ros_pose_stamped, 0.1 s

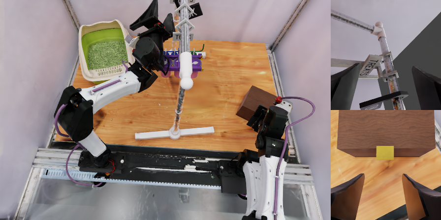R 181 -371 135, 74 -37 -57, -46 -89 -1, 60. L 419 71 464, 96 12 27, -29 53 80, 87. Camera -193 27 921, 46 2 -89, 6 -100 1
right_pose: {position: {x: 0.1807, y: -0.3714, z: 0.1346}, orientation: {x: 0.860, y: -0.211, z: 0.454, w: 0.103}}
right_gripper: {position: 0.0603}
left_pose: {position: {x: 0.4188, y: 0.0713, z: 0.4637}, orientation: {x: 0.247, y: 0.553, z: 0.415, w: 0.679}}
left_gripper: {position: 0.0870}

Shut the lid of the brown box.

right_pose: {position: {x: 0.1804, y: -0.3713, z: 0.1343}, orientation: {x: 0.860, y: -0.211, z: 0.454, w: 0.103}}
right_gripper: {position: 0.0596}
left_pose: {position: {x: 0.3940, y: 0.1137, z: 0.4517}, orientation: {x: 0.243, y: 0.541, z: 0.397, w: 0.700}}
left_gripper: {position: 0.0874}
